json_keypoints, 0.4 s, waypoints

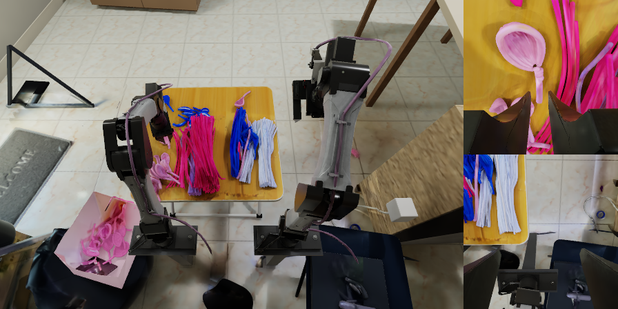R 273 -254 325, 49 0 -87, 1 -100 1, 87. L 381 247 52, 25 7 -97, 29 -96 1, 18. Camera -187 -39 914, 50 2 -87, 0 -100 -2
{"right": {"points": [214.6, -253.8, 430.0, 272.8, -200.6, 325.0, 273.5, -307.5, 325.6]}, "left": {"points": [350.6, 238.7, 168.0, 386.2, 228.7, 52.2, 374.9, 265.5, 51.9]}}

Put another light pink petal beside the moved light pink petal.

{"right": {"points": [214.6, -253.8, 430.1, 273.0, -200.5, 325.1, 273.6, -307.5, 325.7]}, "left": {"points": [352.4, 237.6, 142.5, 383.3, 227.5, 25.4, 371.5, 264.9, 25.6]}}
